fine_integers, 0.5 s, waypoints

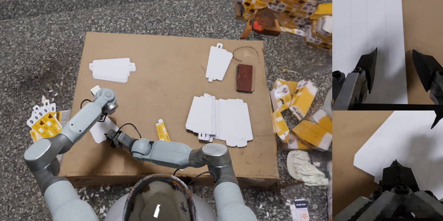R 441 311 18, 38 72 -58, 89 -46 0, 0. L 537 323 24, 5 21 -98, 63 -77 -13, 44. Camera 70 0 1389, 35 0 -94, 3 -100 1
44072,31103,1782,-20806,-12579,-10811,0,53718,32256,2410,-27871,-9796,-1754,4441

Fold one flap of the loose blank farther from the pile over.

43910,31093,888,-20826,-12521,-10818,0,53471,32399,1307,-27876,-9784,-1754,4533
